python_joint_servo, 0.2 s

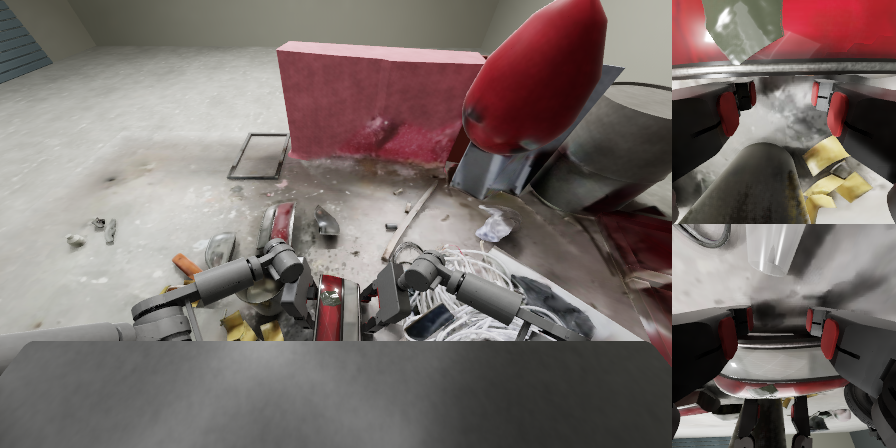R joints 127 -89 27 56 47 -63 -45, 457 -119 32, 0 32 -95, -100 2 1, 106. L joints -115 -104 149 -52 -21 71 42, 469 98 35, -3 -15 -99, -99 14 1, 106. Torso joints 56. Base. Camera 136 2 995, 64 0 -77, 0 -100 0
right.servo_j([2.218, -1.558, 0.470, 0.983, 0.820, -1.107, -0.779])
right.gripper.move(0.106)
left.servo_j([-2.001, -1.814, 2.593, -0.913, -0.360, 1.244, 0.726])
left.gripper.move(0.106)
torso.move(0.056)
base.move(0.000, 0.000, 0.000)

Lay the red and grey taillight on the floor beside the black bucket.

right.servo_j([2.215, -1.564, 0.470, 0.970, 0.823, -1.093, -0.785])
left.servo_j([-1.999, -1.819, 2.593, -0.902, -0.359, 1.229, 0.731])
left.gripper.move(0.105)
